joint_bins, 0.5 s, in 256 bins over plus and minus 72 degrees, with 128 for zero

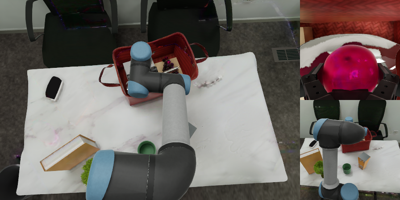R joints -192 -67 102 -125 -90 -202, 601 12 95, 0 0 -100, -18 98 0, 73. Camera 205 34 1104, 28 -4 -96, -12 -99 1

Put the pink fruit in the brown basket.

128 128 128 128 128 128 115
